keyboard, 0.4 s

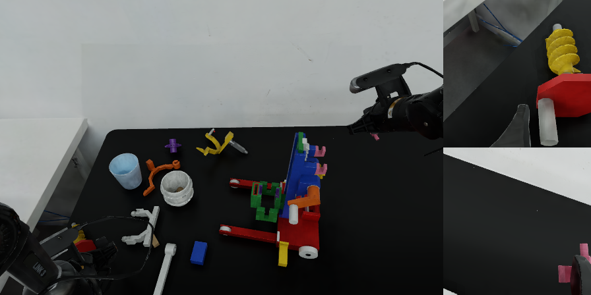R 303 404 448, 8 71 70, 94 -28 18, 11. L -325 571 230, -46 65 61, 80 0 59, 75. Camera 635, -3 73 68, 100 4 0

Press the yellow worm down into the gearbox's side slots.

R> a64 r51 s40 k2 e9 j12 x11
